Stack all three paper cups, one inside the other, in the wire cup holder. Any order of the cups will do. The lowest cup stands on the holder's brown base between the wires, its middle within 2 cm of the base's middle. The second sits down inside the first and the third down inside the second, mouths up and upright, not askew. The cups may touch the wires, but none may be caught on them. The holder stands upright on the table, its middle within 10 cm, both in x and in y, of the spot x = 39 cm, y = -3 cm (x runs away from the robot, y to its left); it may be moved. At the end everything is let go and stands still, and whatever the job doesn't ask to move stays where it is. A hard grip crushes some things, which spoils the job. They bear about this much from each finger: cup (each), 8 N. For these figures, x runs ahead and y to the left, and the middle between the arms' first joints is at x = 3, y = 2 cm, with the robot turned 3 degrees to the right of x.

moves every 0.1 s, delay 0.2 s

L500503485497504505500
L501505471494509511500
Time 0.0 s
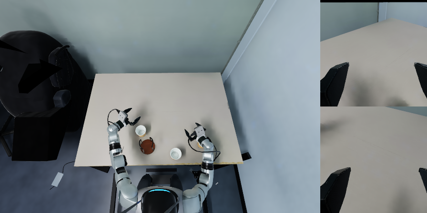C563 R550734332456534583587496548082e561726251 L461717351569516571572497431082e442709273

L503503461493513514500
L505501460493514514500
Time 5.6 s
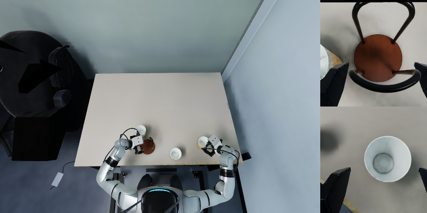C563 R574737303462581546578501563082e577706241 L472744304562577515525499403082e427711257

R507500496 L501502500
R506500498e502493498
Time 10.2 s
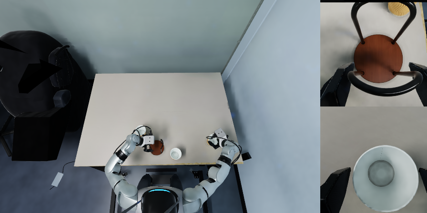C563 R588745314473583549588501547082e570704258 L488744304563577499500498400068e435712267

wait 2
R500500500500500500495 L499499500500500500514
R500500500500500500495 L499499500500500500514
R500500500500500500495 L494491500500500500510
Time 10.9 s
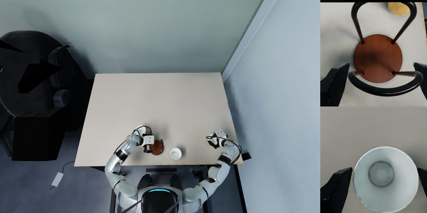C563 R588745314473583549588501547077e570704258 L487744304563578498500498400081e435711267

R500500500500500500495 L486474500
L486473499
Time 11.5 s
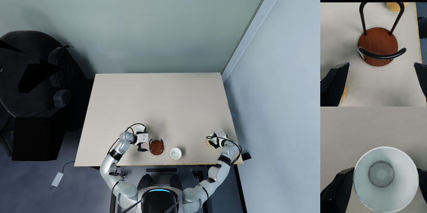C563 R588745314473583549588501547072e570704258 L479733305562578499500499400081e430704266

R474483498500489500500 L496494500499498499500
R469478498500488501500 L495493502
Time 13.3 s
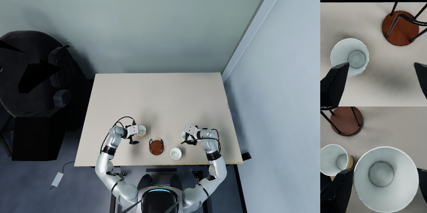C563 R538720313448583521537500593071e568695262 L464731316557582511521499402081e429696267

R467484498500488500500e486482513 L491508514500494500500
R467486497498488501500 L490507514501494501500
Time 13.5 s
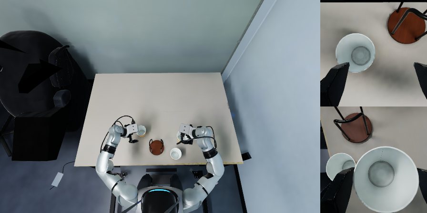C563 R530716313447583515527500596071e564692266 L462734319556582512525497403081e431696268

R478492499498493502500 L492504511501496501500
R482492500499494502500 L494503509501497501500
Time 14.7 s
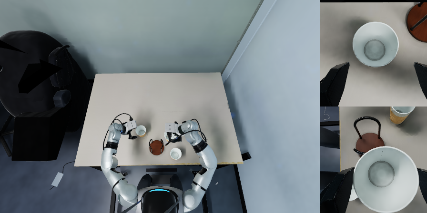C563 R512710312445584501504501600071e555683272 L459739326553583517533498406081e435698272

R496497500 L499498502e499494500
R499499501 L501497501
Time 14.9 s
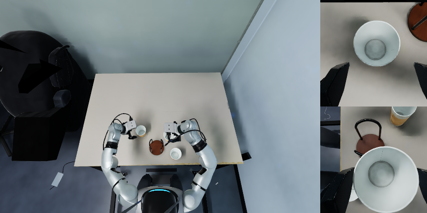C563 R511709312445584500502501600071e554682272 L458739326552583518534499406081e435697272

R499497502 L500498500
R499496502 L500497501
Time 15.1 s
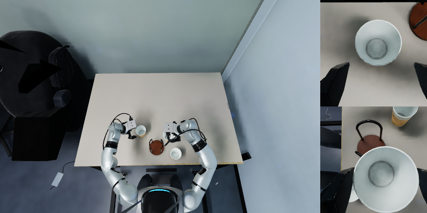C563 R511709312445584500502502600071e554681272 L458739326552583517533499406081e435697272

R499496501 L500497501
R498496501 L500498501
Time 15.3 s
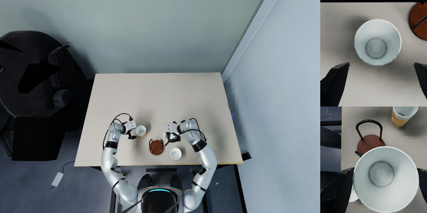C563 R511709312445583500503502600071e554681272 L458739326552583518534499406081e435697272

R498497500
R499498500
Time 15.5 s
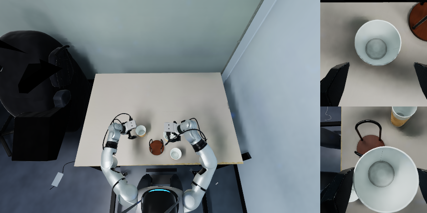C563 R511709312444583500503502600071e554681272 L458739326553583518534499406081e435697272

hold
hold
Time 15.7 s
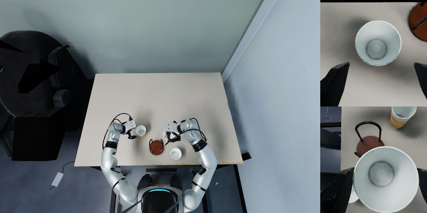C563 R511708312444583500503501600071e554681272 L458739326553583518534499406081e435697272

hold
R486500495
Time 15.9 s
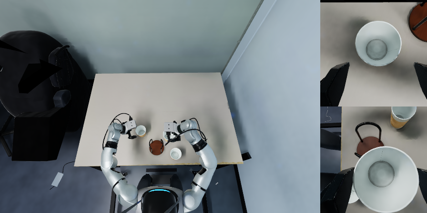C563 R511708312444583500503501600071e554681272 L458739326553583518534499406081e435697272

R472500490
R466500486
R467500486
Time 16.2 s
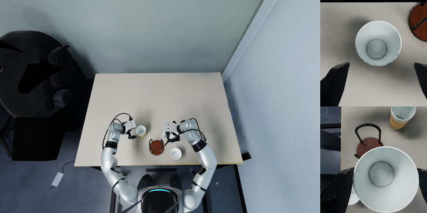C563 R507708311444583501503501600071e553681273 L458739326553583518534499406081e435697272

R469500487
R474502490
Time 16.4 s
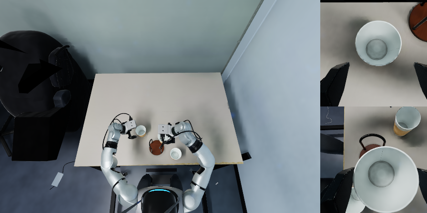C563 R501708308444583500503501600071e550681274 L458739326553583518534499406081e435697272

R480503492
R487505495
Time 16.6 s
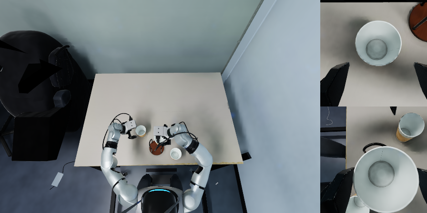C563 R495709306444583500502501600071e548681275 L458739326553583518534499406081e435697272

R491506497
R495512498 L504512504500498501500
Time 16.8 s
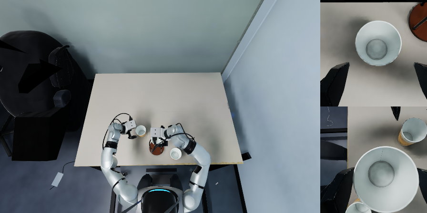C563 R493709305444583501503501600071e547681276 L458739326553583518534499406081e435697272

R497517499 L508524508499497501500
R498526499 L512524508
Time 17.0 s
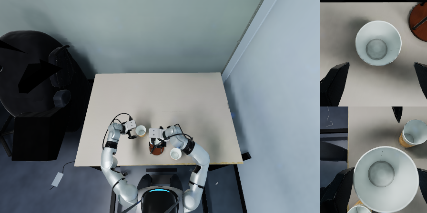C563 R492711305444583501503501600071e546682276 L459739327553583519534499406081e436697273

R498532499 L514520507499500501500
R499537500 L511512504
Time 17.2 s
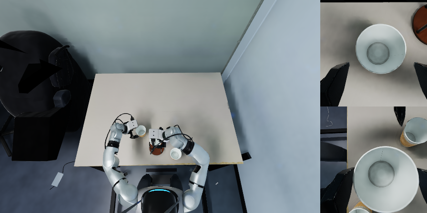C563 R492715305444583501504502600071e547685276 L462744328553582519536498407081e438699274

R499538500 L510508503
R500536501 L507503502
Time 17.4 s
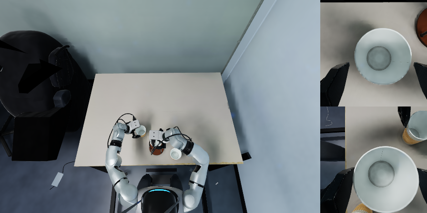C563 R492722304444583500504503600071e548689276 L464746329554582518535498406081e440700275

R500524501 L505503501
R499519501 L503502501
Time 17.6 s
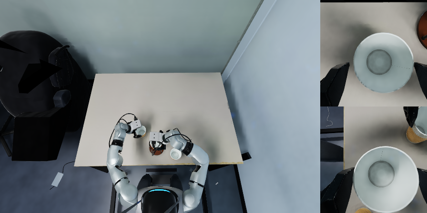C563 R492728304443582499504504600071e548693276 L465746330553582519535498406081e441700276

R499519500 L504501500
R499522500 L503502500500501501500
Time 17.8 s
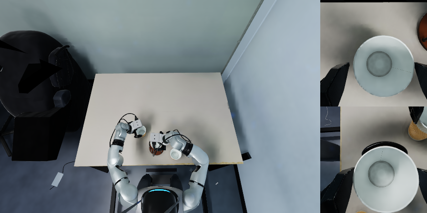C563 R492731305443582500504503600071e549696276 L466747330553582519536498407081e441700276

R499518500 L502502500
R499514500 L502502500
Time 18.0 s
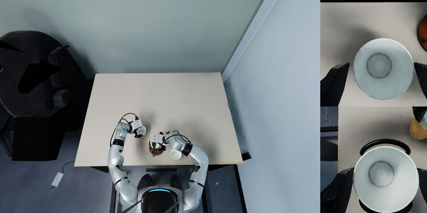C563 R492735304443582500504503600071e549697276 L467746330553583519536498407081e442700276

R500512500 L502501500
R500511500 L502501500
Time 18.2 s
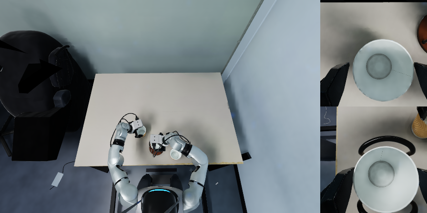C563 R492737304443582500504503600071e549699276 L467747330553582519536498407081e442700276

R500511500 L502501500
R500511500 L502502500
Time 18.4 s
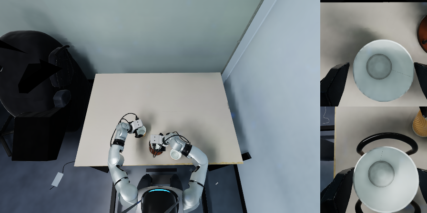C563 R492739304443582500504502600071e549700276 L467746330554582519535499406081e442700276

R499510500 L502502500
R499507500 L501502499
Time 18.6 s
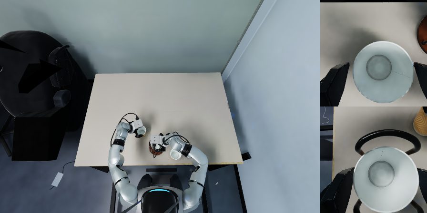C563 R492741305443582500504502600071e549701275 L467746330554582519535498406081e442701276

R499504500
R500503499
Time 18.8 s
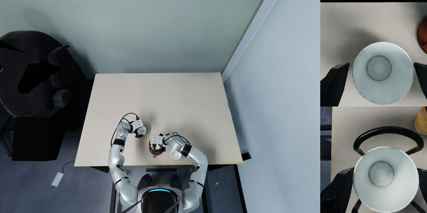C563 R492742305443582500504502600071e549701275 L468747330553583519535499406081e442701276

R500503499
R500503499
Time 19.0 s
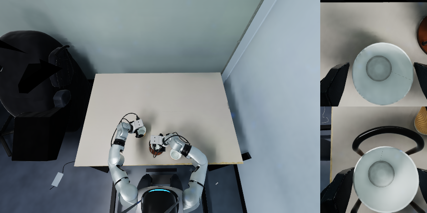C563 R492742305443582500504502600071e549701275 L468747330553583519535499406081e442700276

hold
hold
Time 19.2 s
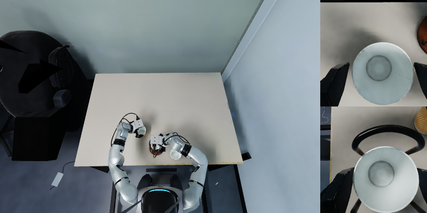C563 R492742305443582500503502600071e549702275 L468747330553583519535499406081e442700276

hold
hold
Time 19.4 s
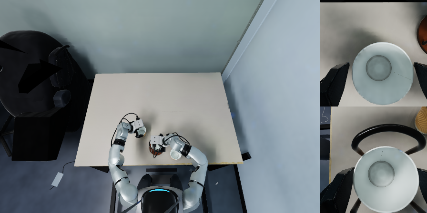C563 R492742305443582500503502600071e549702275 L468747330553583519535499406081e442701276

R500499500500500500510 L500500500500501500495
R500499500500500500510 L500500500500501500495
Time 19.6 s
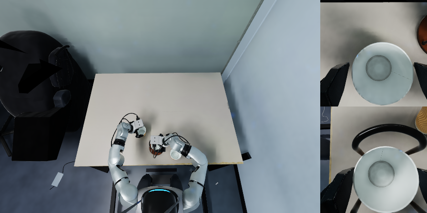C563 R492742305443582500503502600071e549702275 L468747330553583518535499406081e442701276

R507488500500500500507 L499500500500500500495
R513477500 L501499501500500500495
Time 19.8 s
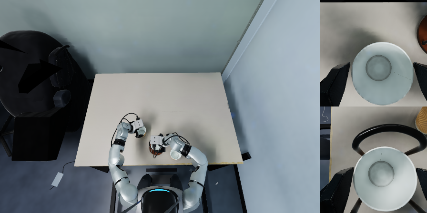C563 R492742304443582500503502600080e549701275 L467747330553583518535499406077e442701276

R516471500 L501499500500500500495
R514471499 L500499500500500500495
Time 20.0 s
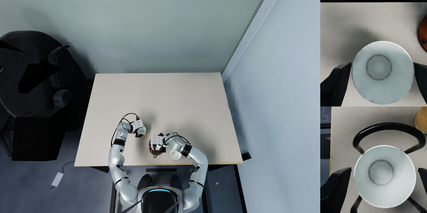C563 R495740305445583501503500600081e550700275 L468747330553583518534499406073e442701277

R512477498
R511483497
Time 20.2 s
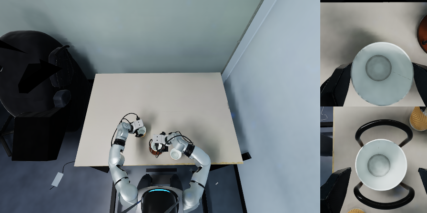C563 R497735305444583501503500600081e553697274 L468747330553583518534499406072e442701277

R515485495
R521485494
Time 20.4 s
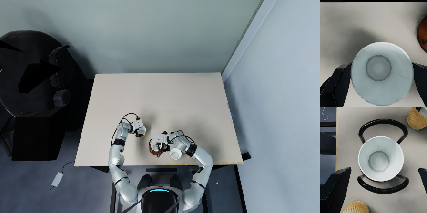C563 R499732305444583501503501600081e555695273 L468747330553583518534499406071e442701276

R523487491 L501486494500503500500
R522490490 L503473488500506500500
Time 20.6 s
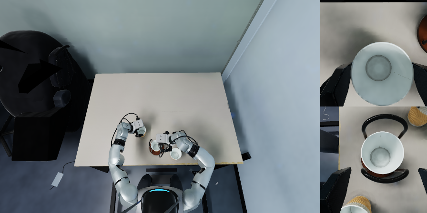C563 R503730304445583501504501600081e557694272 L468747330553583518534499406071e442700276

R519494491 L504468486500507500500
R519498491 L509468481500508498500
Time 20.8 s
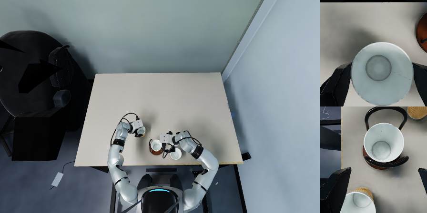C563 R508728302445583502504501600081e561693269 L466743329552584518532500405071e440699275

R519500490 L510468476499509498500
R519501490 L510469476500509498500
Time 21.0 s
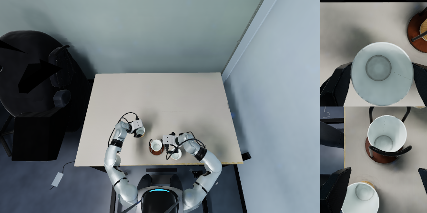C563 R511728301445583501503501600081e564692266 L467738326552584515528500404071e437696274

R518502490 L512469474500509498500
R519504489 L512469472500509498500
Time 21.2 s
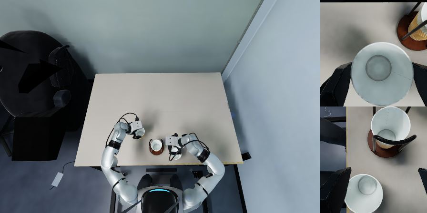C563 R516729299445583501504501600081e567692264 L468732322553584512523500403071e434693272

R518505490 L512471472499509498500
R517506490 L513472471499509498500
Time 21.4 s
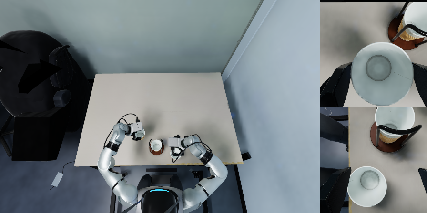C563 R519730297445583501504501600081e569692260 L469727317553584510519500402071e432691270

R517507491 L511474470499508498500
R517507492 L510476471500507498500
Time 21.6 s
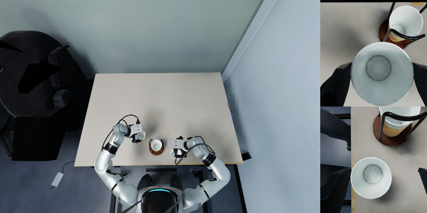C563 R523731295444583501503502600081e571692257 L470722312554584507513499401071e430688268

R510504495 L508484480500505498500
R509503496 L508486484500504498500
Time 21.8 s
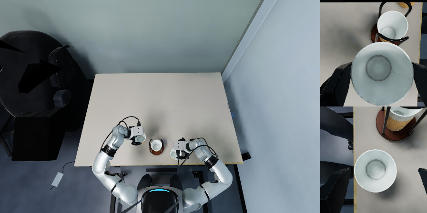C563 R526733293444583500503502600081e573692254 L471718307554584504509499400071e429686266

R509503496 L508487486500504498500e498489494
R510504496 L507486486500504498500e498488493
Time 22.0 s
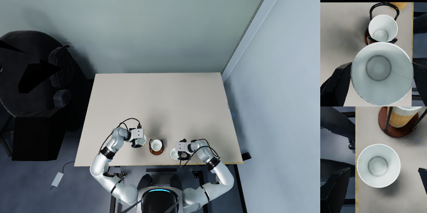C563 R527734292443582500502502600081e574692253 L472716305554584503507499400071e428685265

R508503497 L505491488499503498500
R507503498 L505496490498503499500
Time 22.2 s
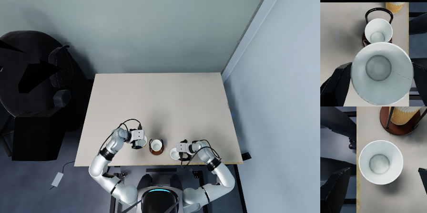C563 R529735291443582500503502600081e574692251 L474713302555584503504501400071e427683264

R506502498 L504495492
R506502499 L503494493499502499500
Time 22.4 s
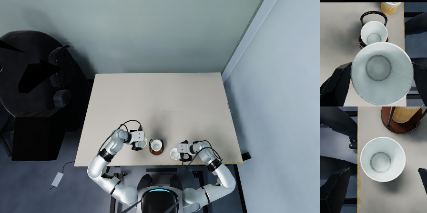C563 R529735291443582500502502600081e575692250 L474712300555583501502500400071e427682263

R507503498 L503495493
R507503498 L503494494
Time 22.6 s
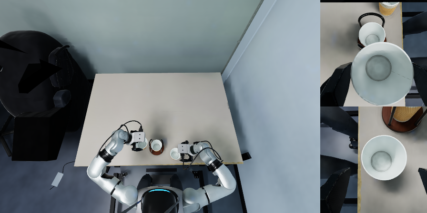C563 R530735291443582500502501600081e575692250 L475711299555584500501499400071e427681263

R506503499 L503494495500501498500
R504502500 L502495497
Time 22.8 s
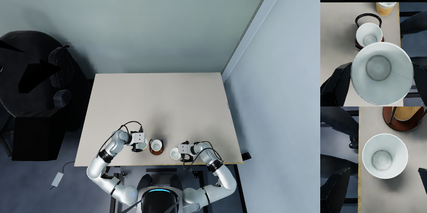C563 R531736290443582500502501600081e575692249 L475711298555584499500499400071e427681262

R503501500 L502497499e500495498
R503501500 L501498500e500495498
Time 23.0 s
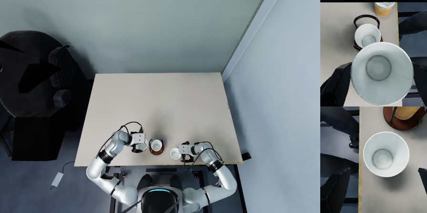C563 R531736290443582500501501600081e575692249 L475710297555584499500499400071e427680262

R503501500 L501500501
R503501500
